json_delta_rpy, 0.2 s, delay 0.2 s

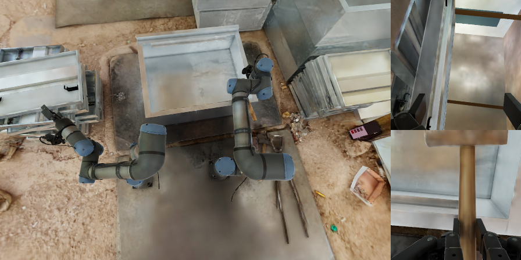R 438 -461 330, 4 0 -100, 16 -99 0, 21. L 357 637 468, 76 65 -6, -2 12 99, 88. Camera -110 -13 1374, 30 -9 -95, -11 -99 5

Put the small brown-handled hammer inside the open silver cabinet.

{"right": {"position": {"x": 50.2, "y": 30.0, "z": -0.4}, "rotation": {"roll": 0.1, "pitch": 0.0, "yaw": -0.8}, "grip": 0.00}}
